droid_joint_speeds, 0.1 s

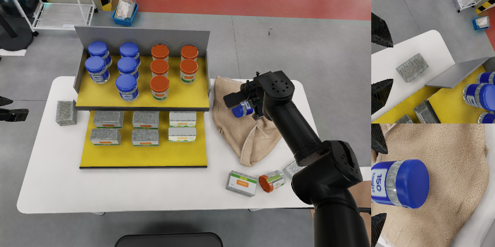R joints -64 -28 60 -45 42 -3 69, 635 -335 52, 22 -15 -96, 93 34 16, 93. L joints -24 63 -1 -109 13 76 -52, 512 473 237, 54 -13 -83, -45 -88 -15, 55. Camera 149 -2 866, 44 -6 -89, -2 -100 6

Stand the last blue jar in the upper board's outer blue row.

[-0.03, 0.07, 0.02, 0.19, 0.01, -0.06, -0.08, 0.01, 0.00, 0.00, 0.00, 0.00, 0.00, 0.00, 0.00, 0.42]
